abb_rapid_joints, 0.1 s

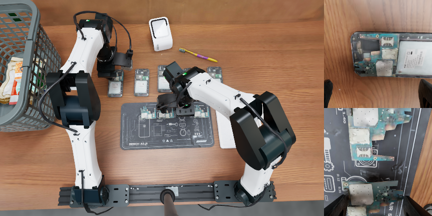R joints 33 116 78 -54 0 -60, 307 -54 37, 0 0 -100, 100 4 0, 53. L joints -2 141 124 -72 -2 86, 480 230 57, 2 3 -100, -100 -1 -2, 82. Camera 63 32 783, 32 -1 -95, -3 -100 0
T_ROB_R: MoveAbsJ [33.0,116.3,77.6,-53.7,-0.3,-59.5], vmax, fine, tool0;
T_ROB_R: g_MoveTo 53.4;
T_ROB_L: MoveAbsJ [-2.1,141.1,123.5,-72.2,-1.9,85.9], vmax, fine, tool0;
T_ROB_L: g_MoveTo 82.0;

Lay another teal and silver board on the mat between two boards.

T_ROB_R: MoveAbsJ [33.4,116.0,77.1,-53.3,0.4,-57.5], vmax, fine, tool0;
T_ROB_R: g_MoveTo 42.9;
T_ROB_L: MoveAbsJ [-1.9,141.4,121.2,-68.9,-0.9,86.8], vmax, fine, tool0;
T_ROB_L: g_MoveTo 82.5;
